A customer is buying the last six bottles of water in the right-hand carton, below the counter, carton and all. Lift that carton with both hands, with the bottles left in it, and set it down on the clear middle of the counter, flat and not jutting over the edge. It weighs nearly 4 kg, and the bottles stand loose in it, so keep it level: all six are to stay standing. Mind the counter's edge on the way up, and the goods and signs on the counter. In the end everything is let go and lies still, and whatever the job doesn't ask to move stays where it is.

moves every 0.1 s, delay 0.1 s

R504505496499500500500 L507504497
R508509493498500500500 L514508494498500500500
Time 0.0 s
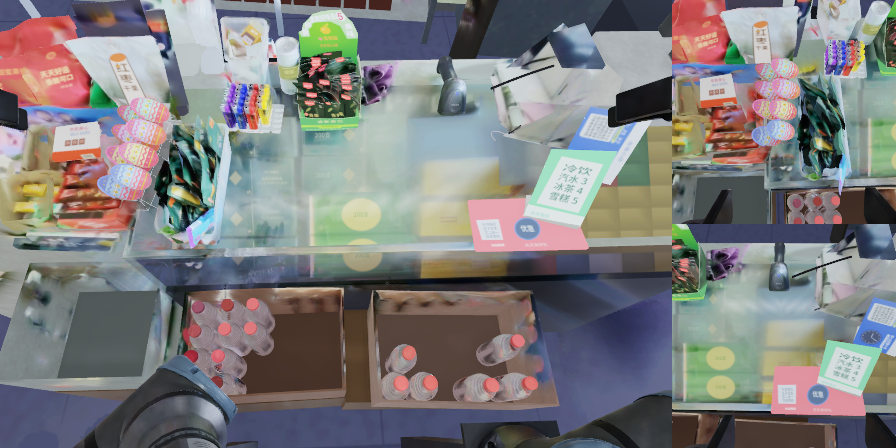C563 R589592328497587549600501505087 L409592324500587549600499501087

R516519485496500500500 L529517487497500500500
R523527479494500500500 L540524482495500500500
R531540471491500500500 L556535476494500500500
R537550465489500499500 L568543471492500500500
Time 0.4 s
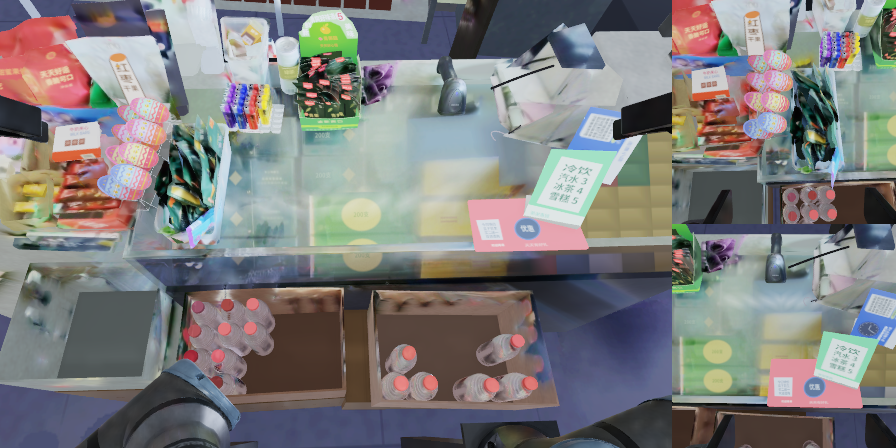C563 R593597325497589546600501505087 L417596321500589546600499501087

R540558462488501499500 L576551467491500500500
R541564460487501499500 L581556465491500500500
R540568459487501500500 L582560465491500500500
R538571459486501500500 L583562465491500501500
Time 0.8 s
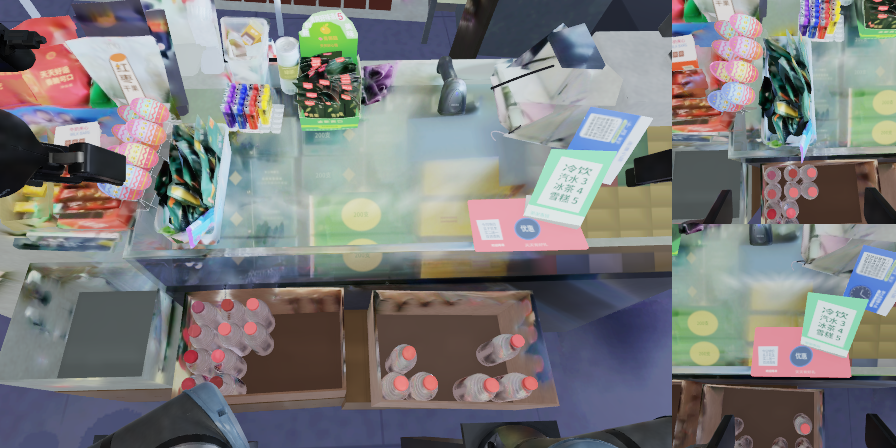C563 R603611316498593537600500504087 L435609313501592539600499501087

R536573461486500500494 L582564466490500501494
R534574462486500500494 L582566467490500501494
R532577464486500500489 L581569468490500500489
R530578465486501500489 L580571469490500500489
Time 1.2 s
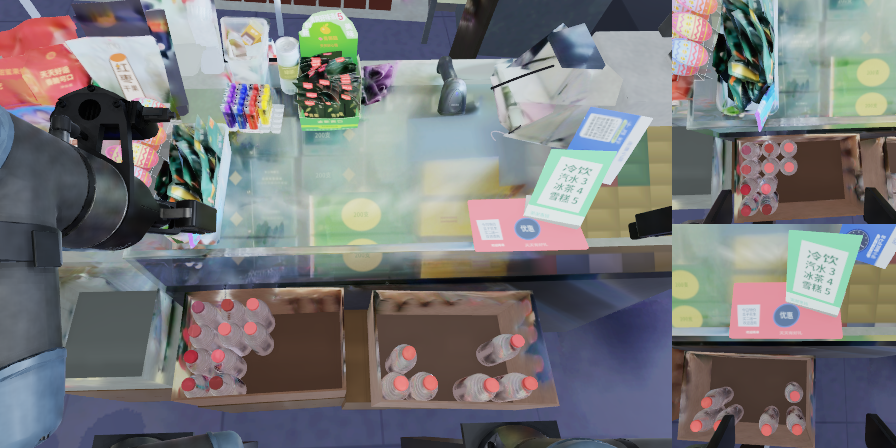C563 R612629306499597526600500504083 L455624305500595531600499501083

R527580467487501500488 L579573470490500500489
R525581468487501500490 L577575471490500500489
R523583470487501500488 L576577472490500501488
R521584471486500499490 L574579473490500501489
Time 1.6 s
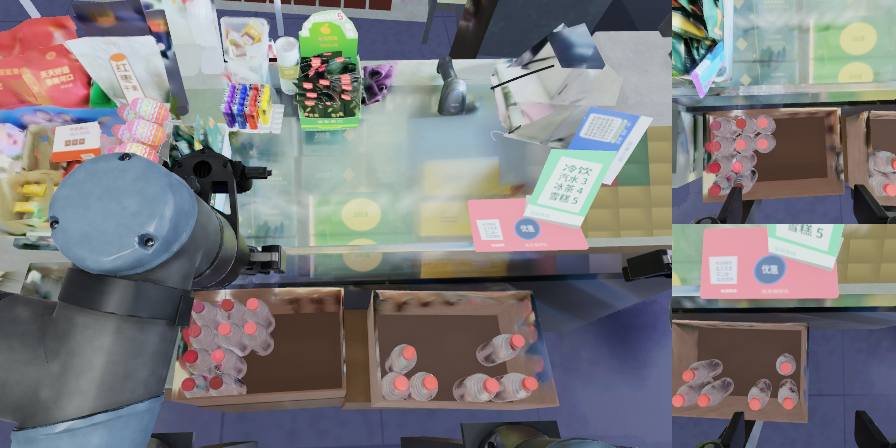C563 R618648299499599515600501503072 L474642299501597523600499501072

R519585472486500499488 L573581474490500501488
R518585473486500499490 L571583475490500500490
R516586475486500499488 L569585476490499500490
R515586476486501500490 L567587477490499500490
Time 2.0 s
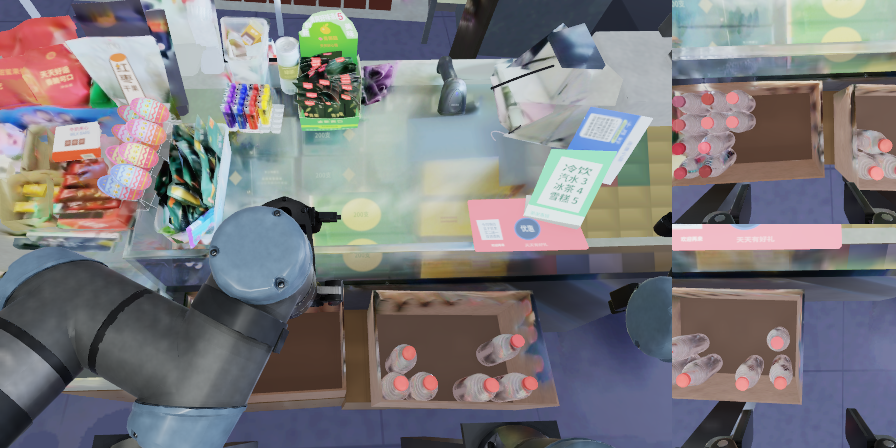C563 R623669293500600503600500503062 L492661293500599515600500501061

R513587478486501500488 L564589478490500500489
R511587479486501500490 L562591479490500500490
R509588480487501499489 L559593481490500500489
R508588481487500499490 L557595482490500500490
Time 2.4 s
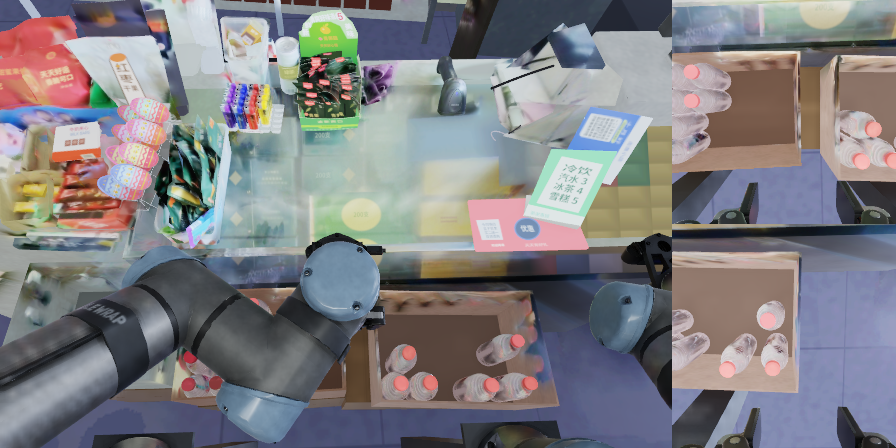C563 R626690288500600491600500502052 L507683288500600506600500501051

R507588482490500499489 L553597485493500500489
R506589484493500500490 L550599486495500500490
R504589486496500500493 L544601488497500500493
R503589487498500500494 L540603489499500500494
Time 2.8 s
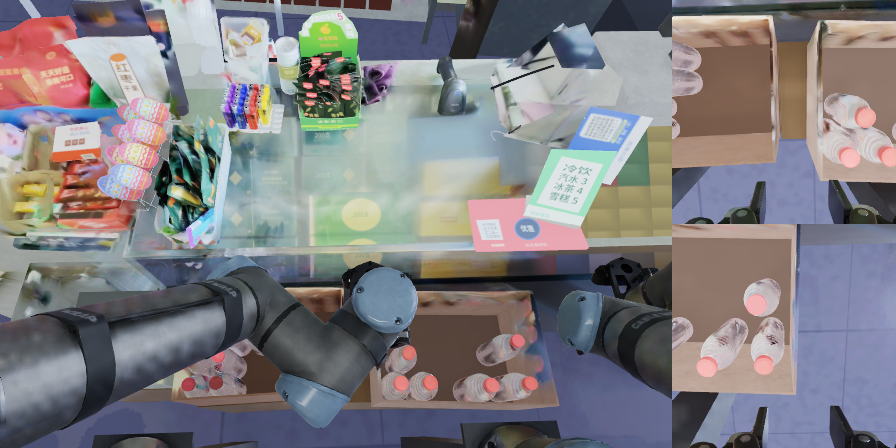C563 R628711284500599484600500502042 L520706285500600500600500501041

R502582489 L532597491
R501575491 L525590492
R500561493 L516574494
R500550494 L510561496
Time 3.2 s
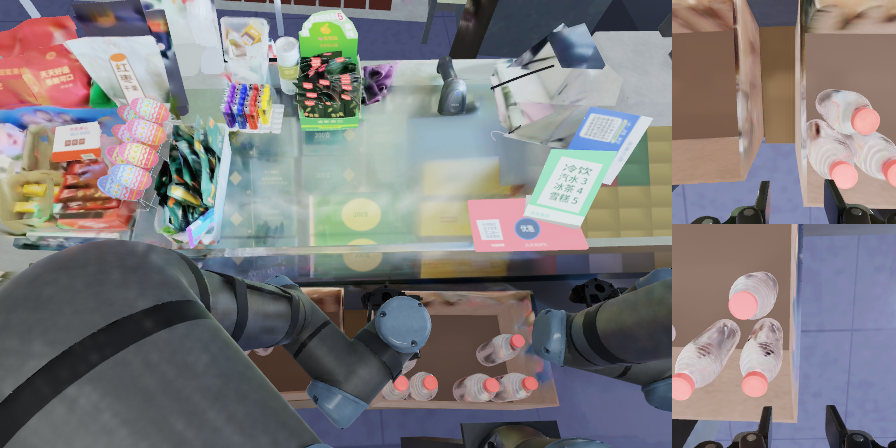C563 R628731282500599483600500501040 L527729283500600500600500501040

R500533496 L506541498
R500521498 L503525499
R501511499 L502514500
R501506500 L502506500
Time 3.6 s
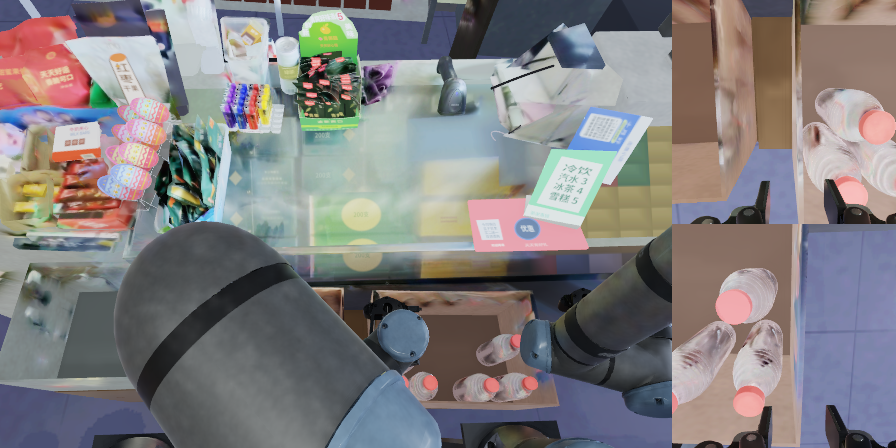C563 R628738281500598483600500501040 L528738282500600500600500501040

R501503500 L501503500
hold
hold
hold
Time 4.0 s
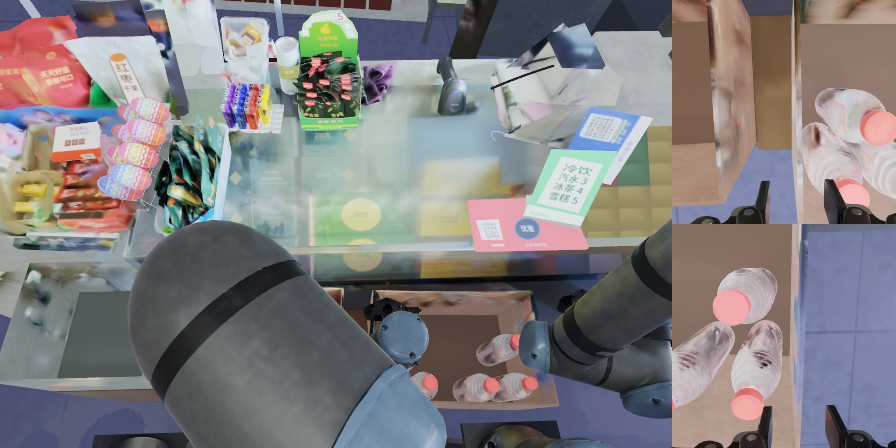C563 R628739281500599483600500502040 L528739282500600500600500501040

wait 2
R501507501 L502507501
R502514502 L503514502
R502526502 L503527502
R502536502500501500500 L503536502
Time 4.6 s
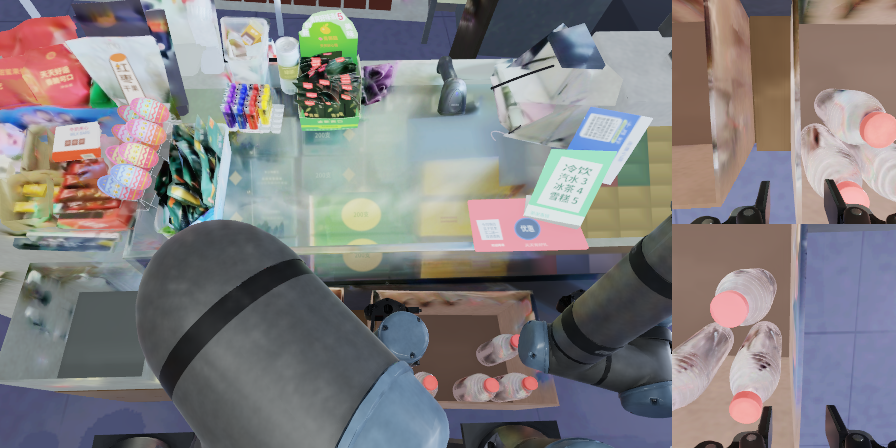C563 R628741281500599483600500502040 L529741282500600500600500501040

R502543501 L502544501
R501548500 L501548501
R501546500500501500492 L500546500500500500492
R500543500500501500492 L500542500500500500492
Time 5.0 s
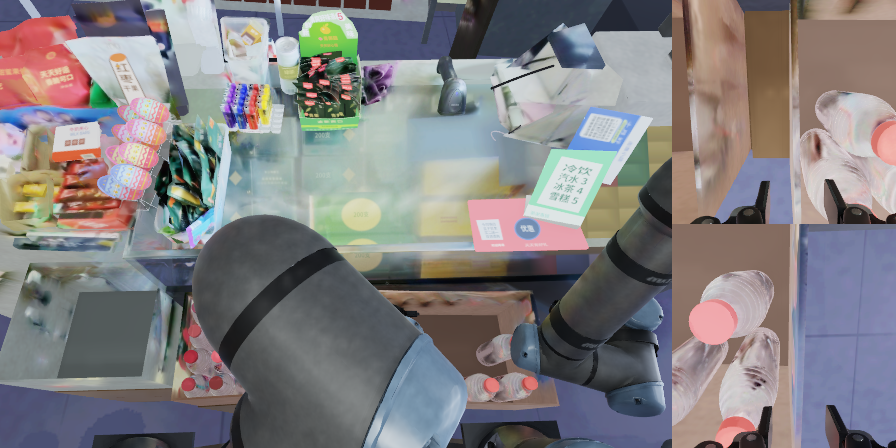C563 R629752282500599483600500501040 L529752283500600500600500501040

R500533499500501500478 L500532500500500500478
R500524499500501500478 L500524500500500500478
R499515499500500500466 L500515500500500500466
R499508500500500500468 L500509500500500500468
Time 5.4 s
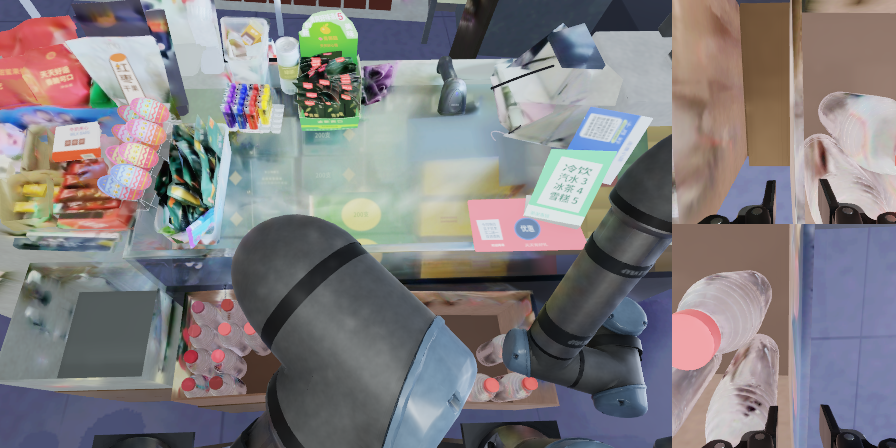C563 R629759282500599483600500500022 L529759283500600500600500501021

R499504500500500500478 L499504500500500500480
R500502500500500500482 L499502499500500500482
R500501500500500500493 L499501499500500500494
R500500500500500500493 L499500499500500500494
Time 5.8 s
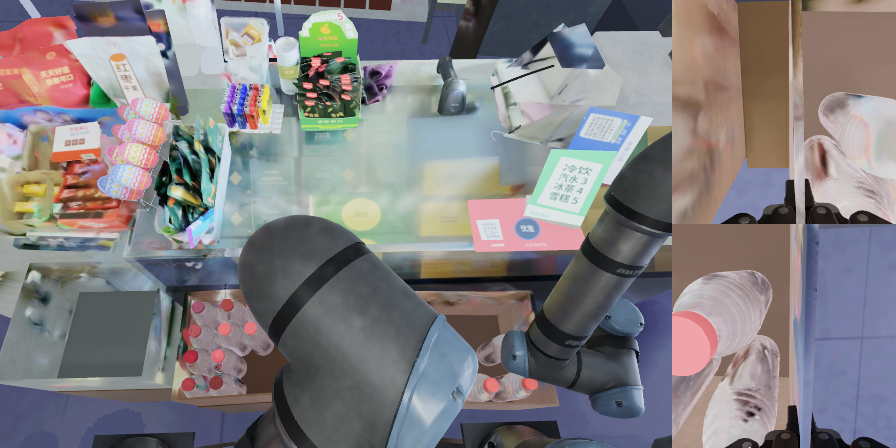C563 R629760282500599483600500501006 L530760283500600500600500501006

R500500500500500500493 L498500499500500500494
hold
hold
hold
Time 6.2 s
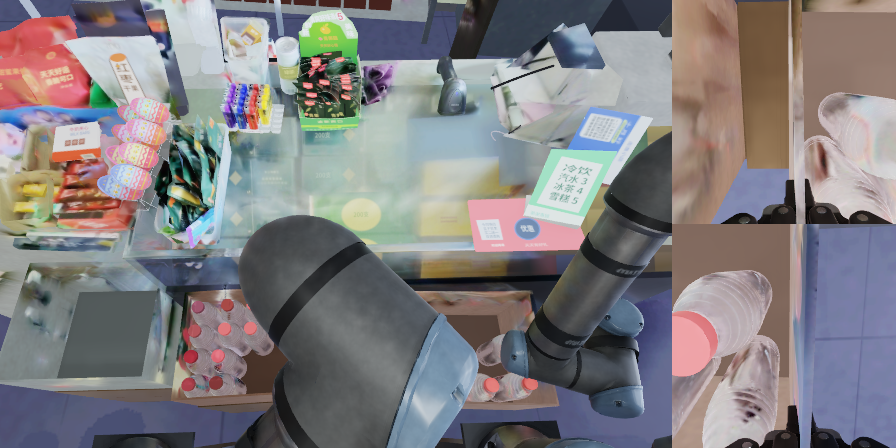C563 R629760282500599483600500501006 L530760283500600501600500501006

hold
R500498500 L499497499
R500496500 L499495499
R500491500 L499491499
R500486500 L499486498
R501480500 L499479497
R501475499 L500474495500499500494
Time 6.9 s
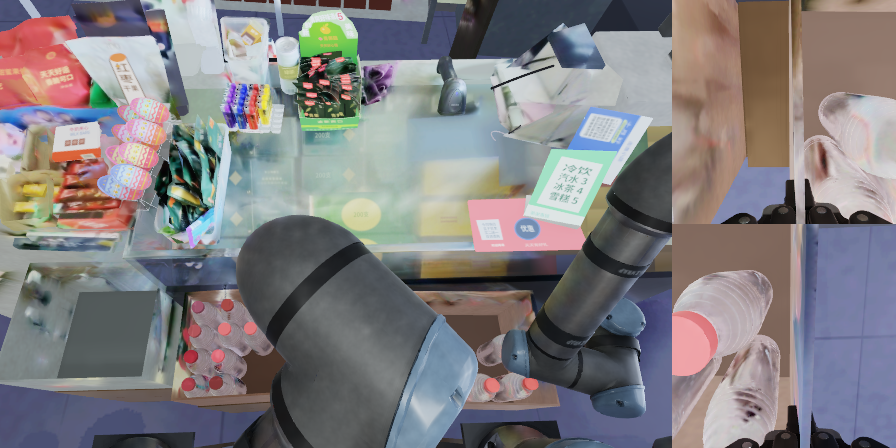C563 R629758281500598483600500501006 L529759282500600500600500501006

R501474499500499500493 L500472493
R502474498 L500472492500498500494
R502480498 L500478493
R501486499 L500484495
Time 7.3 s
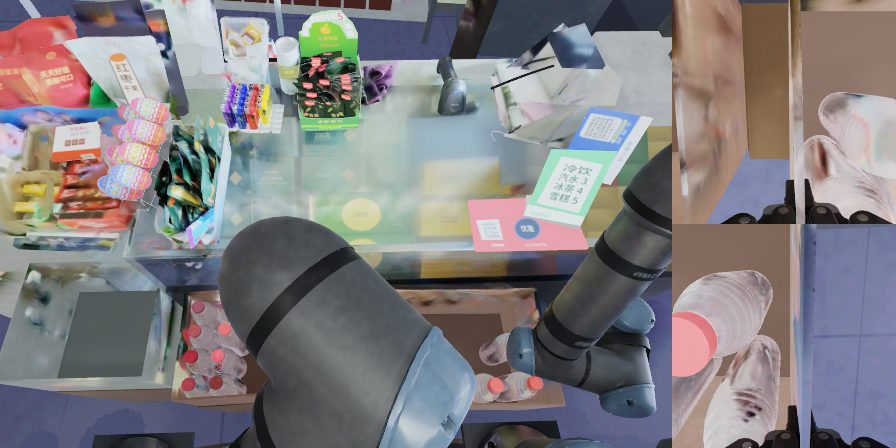C563 R629752281500598483600500501006 L530753281500600500600500502006

R501491499 L499490497
R501495500 L499494499
R501497500 L499496499
R501498500 L499497500
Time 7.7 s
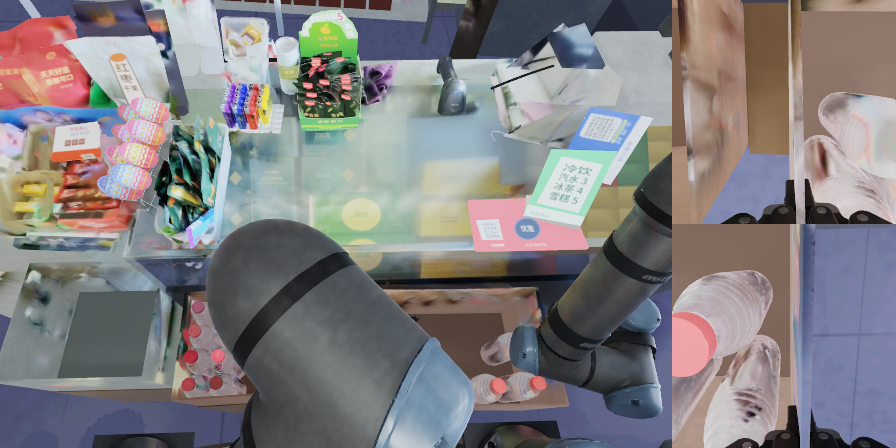C563 R629751281500598483600501501006 L530751280500600500600500503006

L499497500
L499497500
L499497500
L499497500
L499498500
L499498500
L499498500
L499498500
L499498500
R501491499 L499490498
R501483498500499499493 L499482497
R501467497 L500466494
R502454496 L500452491500499500494
R502436496500498499493 L500435490500498500494
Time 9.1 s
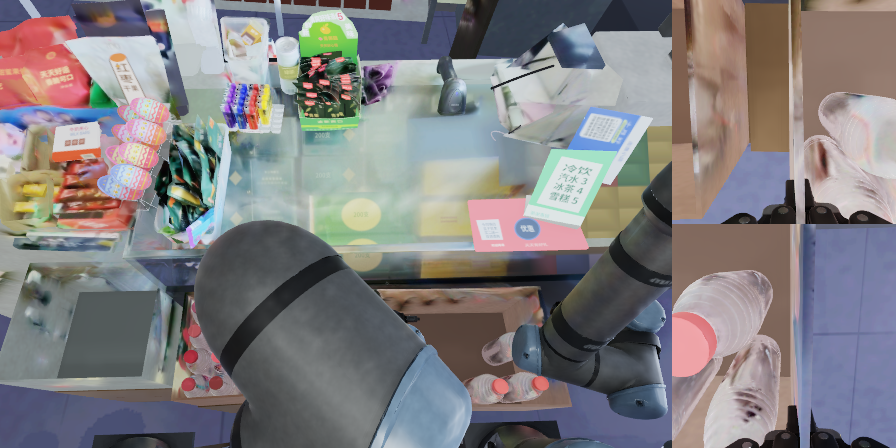C563 R629746280500598482600500502006 L530746279500600500600500503006

R502423497 L500421490
R502410498500498500493 L500408492
R501400499 L500399494500498500494
R500394499 L498392495
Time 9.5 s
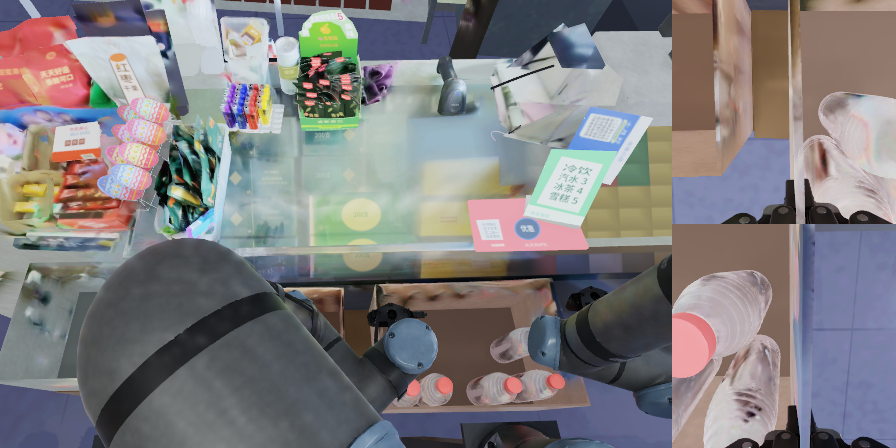C563 R629727280500598482600500503006 L530727277500600500600500505006

R498390498 L496389497
R491389498 L490388497
R486389498 L484387498
R476390498 L474389498
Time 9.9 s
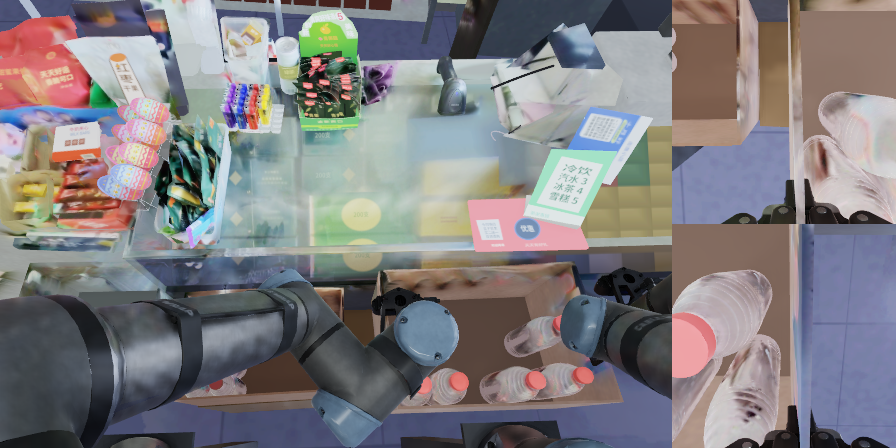C563 R628701280500598482600500504006 L529701277500600500600500506006

R469391497 L467391499
R462393497 L460393498
R458394497 L456394498
R455396496 L453395498
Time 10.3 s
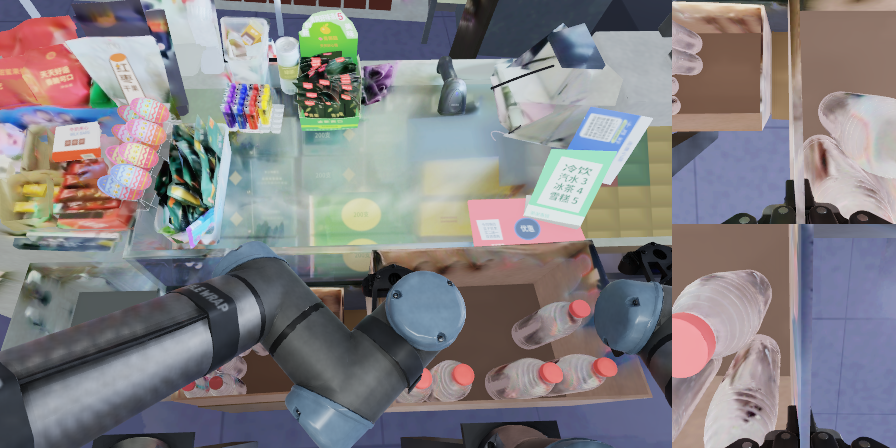C563 R619672280500598482600500504006 L520672277500600500600500506006

R453396496 L451396498
R450399502 L448398503
R448401508 L446400509
R445414527 L443413528
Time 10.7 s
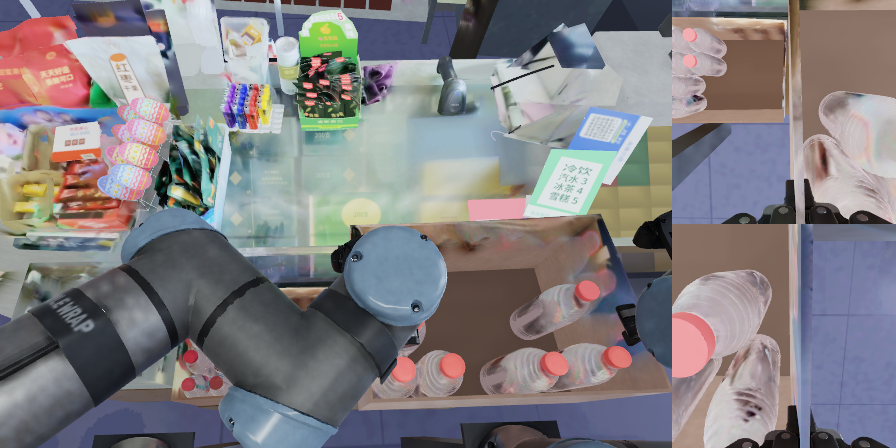C563 R609651281501598482600500504006 L510651277500600500600500506006

R442427544 L441426544
R443450563 L442449564
R444470578 L443468578
R447486588 L445484588
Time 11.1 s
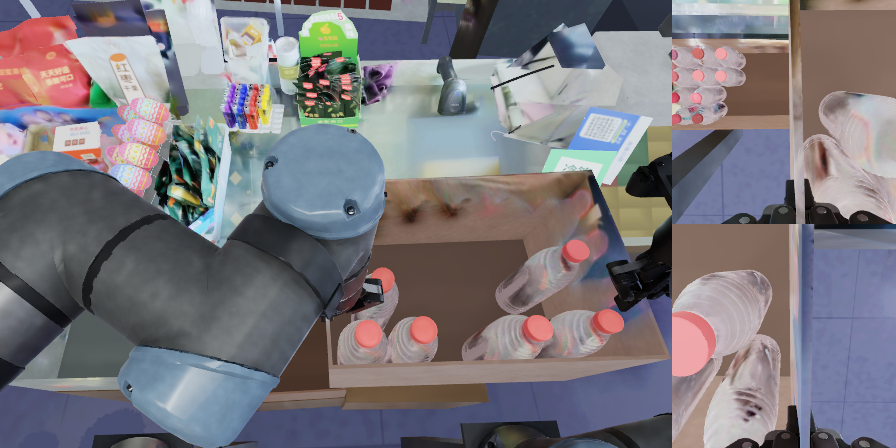C563 R594634295501598482600500504006 L495635292500600500600500506006

R448497595 L447495594
R450503599 L448501597
R450506601 L449504599
R451508601 L450506600
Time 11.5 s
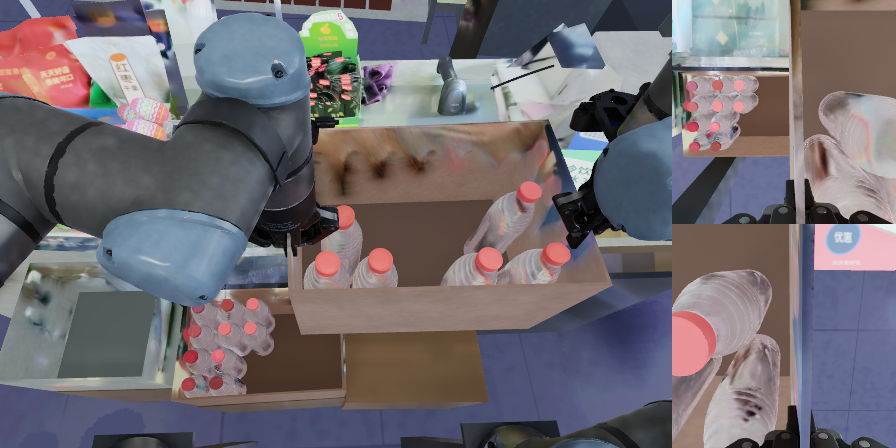C563 R584634315501598482600500504006 L484635312500600499600500506006

R451508602 L450506600
R453508598 L452506597
R455508594 L454506593
R460510583 L459508583
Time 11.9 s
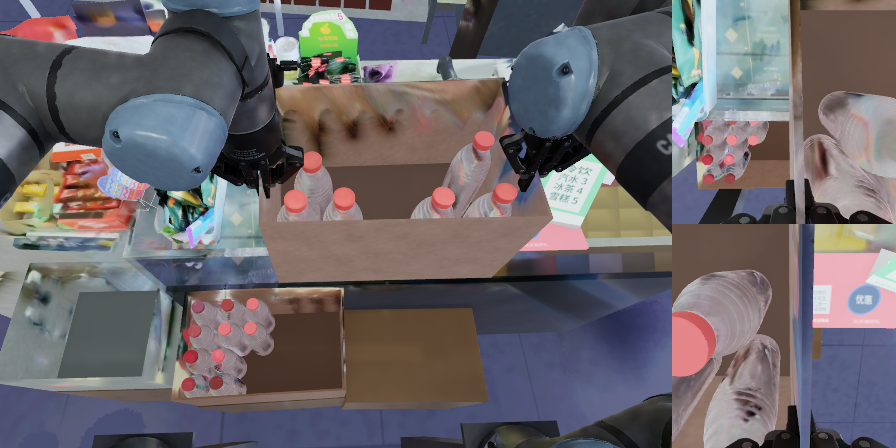C563 R573636339501598482600500504006 L473637336500600499600500506006

R464513575 L463510574
R472519558 L471517557
R478524544 L478522543
R486526528 L485524528
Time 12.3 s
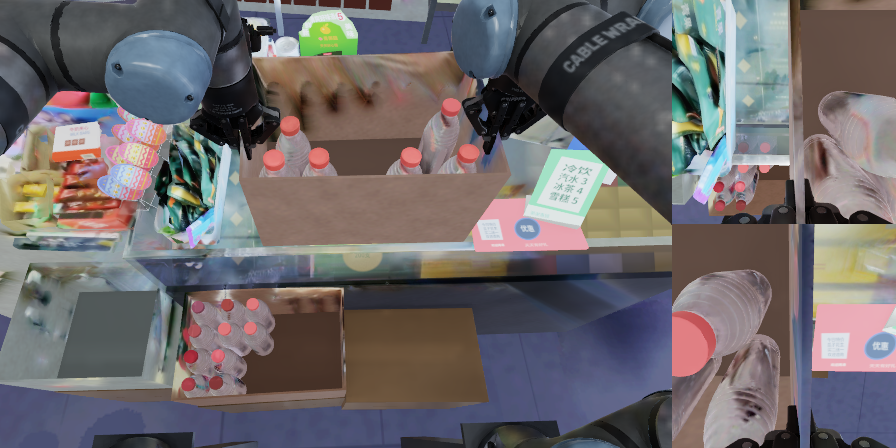C563 R565640356501598482600500504006 L465641352500600499600500506006

R491525517 L490523517
R495521509 L494519509
R497518504 L496516504
R499514502 L498512501
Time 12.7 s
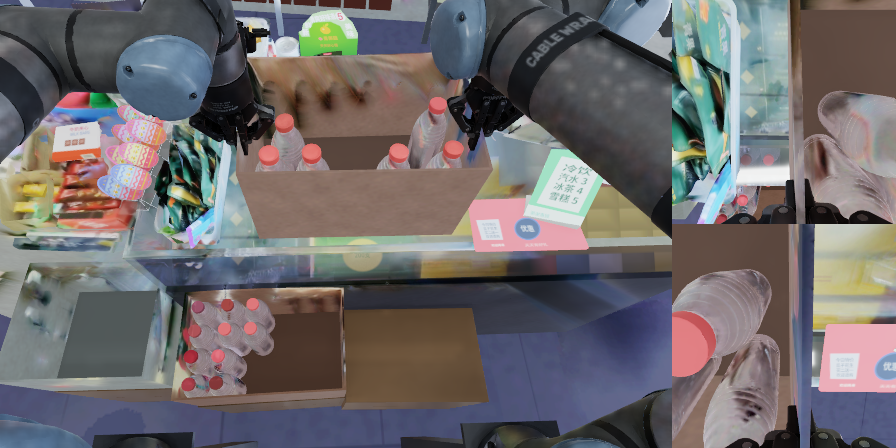C563 R563646360501598482600500504006 L463646356500600500600500506006

R499510501 L498509501
R500506500 L499505500
R500503500 L499502500
hold
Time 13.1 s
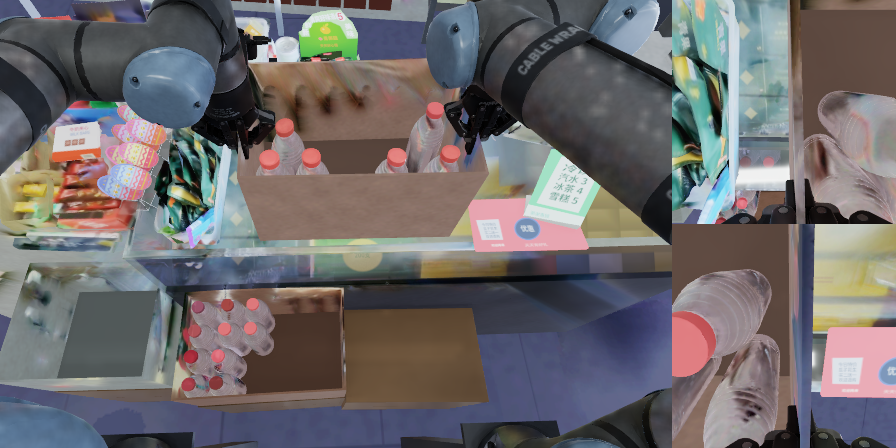C563 R562649360501598482600500504006 L463649357500600500600500506006

hold
hold
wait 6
R500500499500499500517 L499498500500500500518
R500499499500499500517 L499498500500500500518
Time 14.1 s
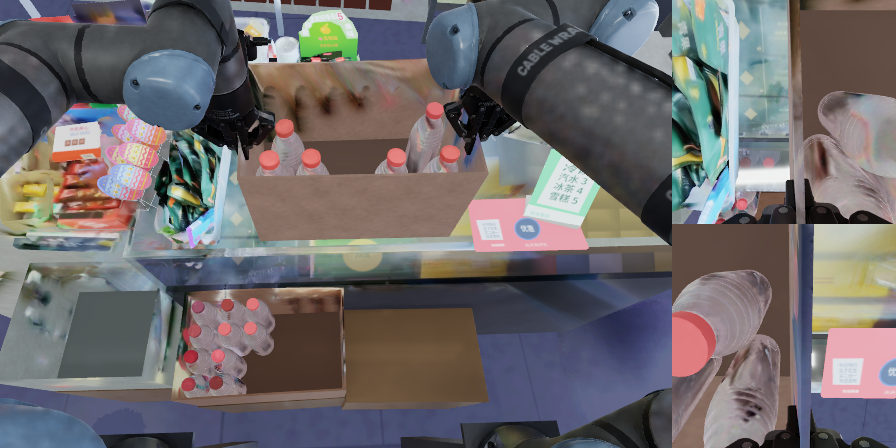C563 R562649360500598482600500504006 L463649356500600500600500506006

R500499499500499500529 L499497500500500500530
R500498499500500500529 L499497500500500500530
R500491499500500500526 L501491500500500500524
R500484499500500500516 L501485499499500500516
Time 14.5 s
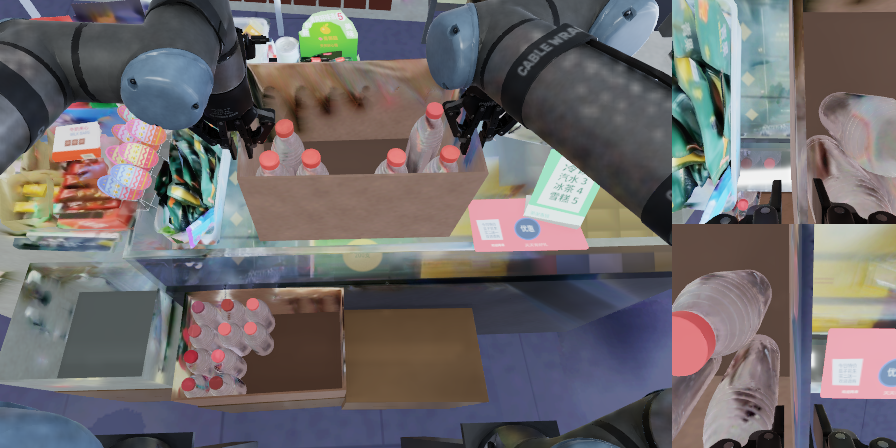C563 R562648360501598482600500505032 L462648357500600500600500506034

R500469500500500500512 L501470499499500500510
R500456500500500500508 L501457499499500500508
R500443496500500500521 L501444495500500500521
R500435492500500500520 L502436491500500500520
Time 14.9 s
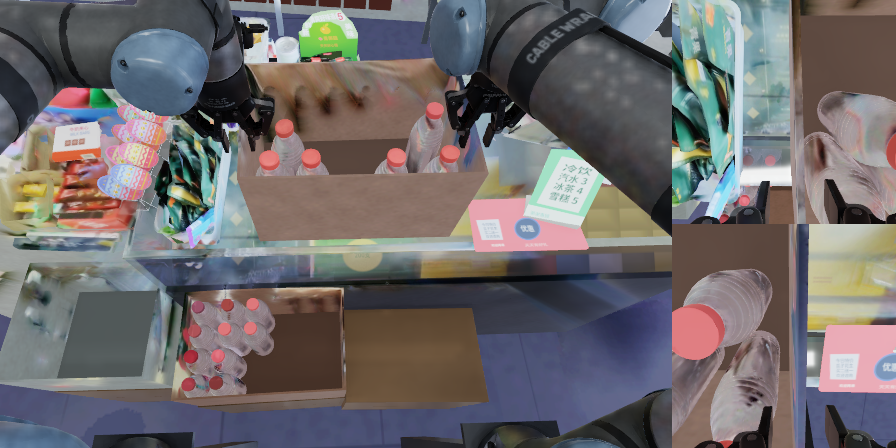C563 R562641360501598482600500505043 L462641357500600500600500506043

R500434484500500500533 L502436484500500500533
R500436477500500500532 L502438477500500500532
R500448476501500500533 L502449476499500500530
R500458477501500500528 L502460477499500500527
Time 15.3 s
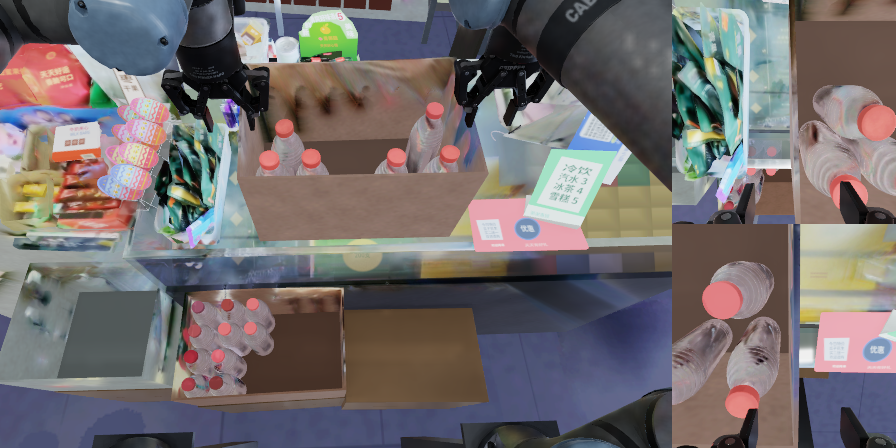C563 R563626356501598482600500505070 L463625353500600500600500506073

R500472483500500500517 L502473483499500500515
R500483489500500500512 L502484488500500500512
R500490494 L502491493
R500495497 L502496496
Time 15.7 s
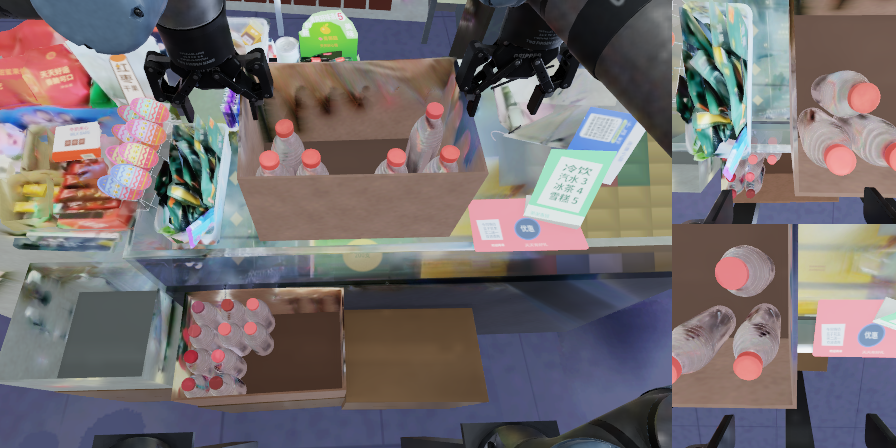C563 R563619352501598483600500505087 L463619349500600500600500506087

R500497498 L502498498
R499498499 L501500498
R499498499
hold
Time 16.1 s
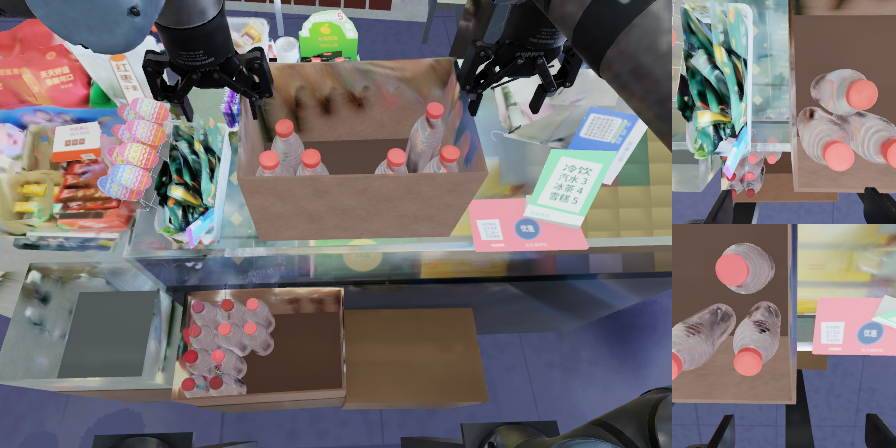C563 R563619352501598482600500505087 L463618349500600500600500506087

hold
hold
hold
hold
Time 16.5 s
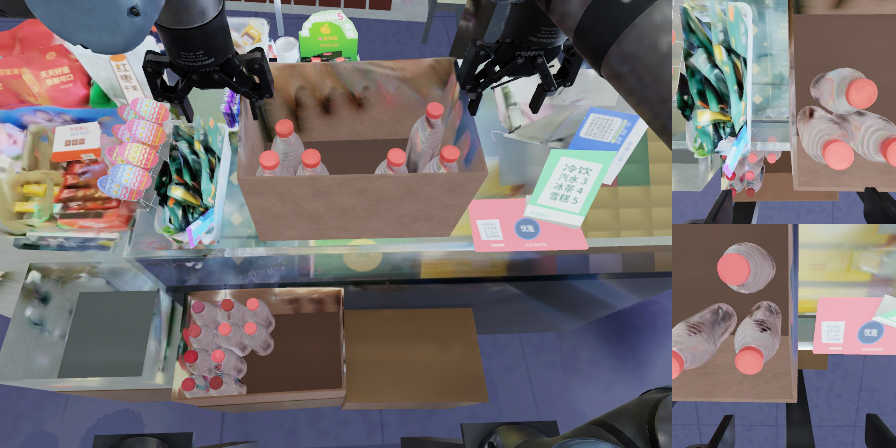C563 R563618352501598483600500505087 L463619348500600500600500506087

hold
hold
hold
hold
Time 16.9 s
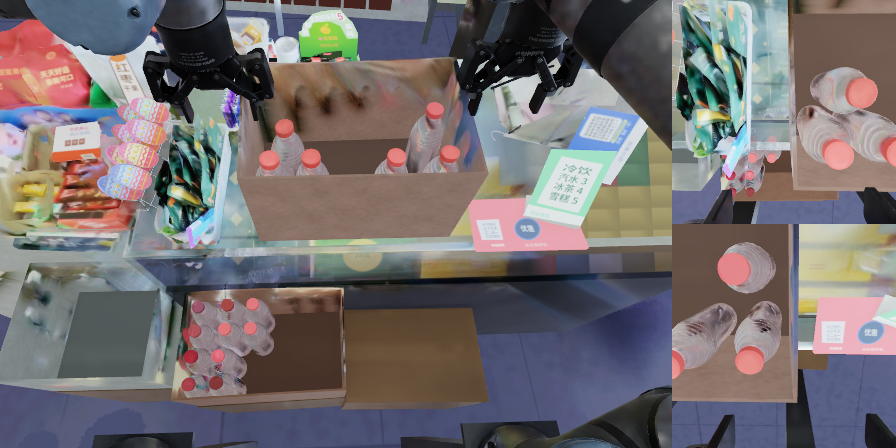C563 R563618352501598483600500505087 L463619348500600500600500506087

hold
hold
hold
hold
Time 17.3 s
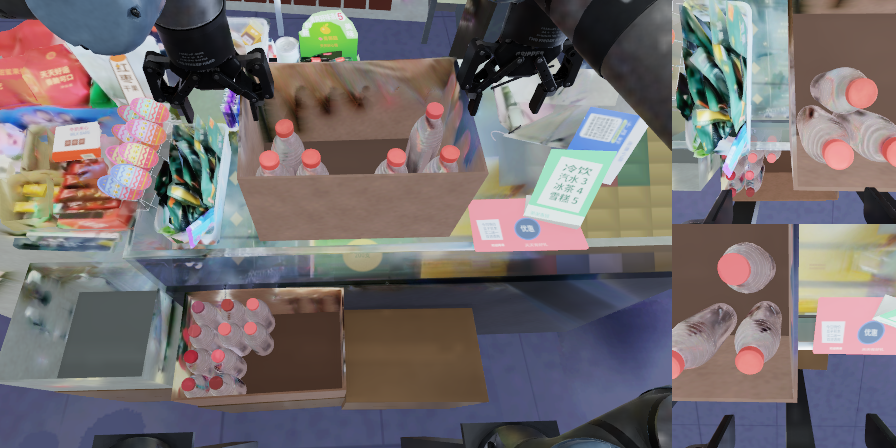C563 R563618352501598483600500505087 L463619348500600500600500506087

hold
hold
hold
hold
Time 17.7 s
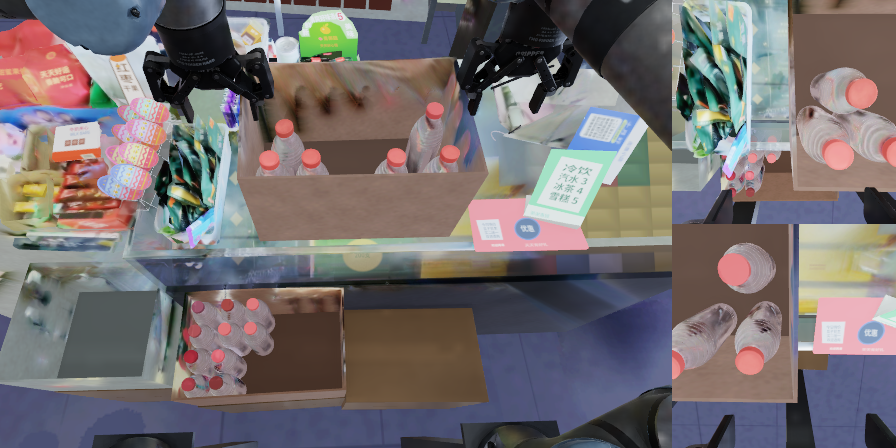C563 R563618352501598483600500505087 L463619348500600500600500506087

done
